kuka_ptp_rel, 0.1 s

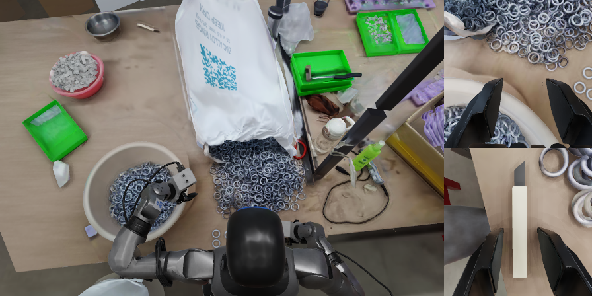R joints 14 -41 17 -31 -22 23 60, 110 -130 12, 6 46 -89, 99 -13 0, 33. L joints -5 89 11 -27 -52 46 -45, 237 177 170, 30 -53 -79, -87 -49 0, 43. Camera -6 60 1084, 39 2 -92, 0 -100 -2

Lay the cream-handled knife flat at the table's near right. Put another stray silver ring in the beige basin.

R: PTP_REL {A1 -0.07, A2 0.03, A3 0.03, A4 0.01, A5 -0.03, A6 0.05, A7 0.02}
R: GRIP(31.6)
L: PTP_REL {A1 -0.19, A2 -3.38, A3 -5.35, A4 -3.40, A5 1.92, A6 -0.73, A7 3.56}
L: GRIP(44.0)
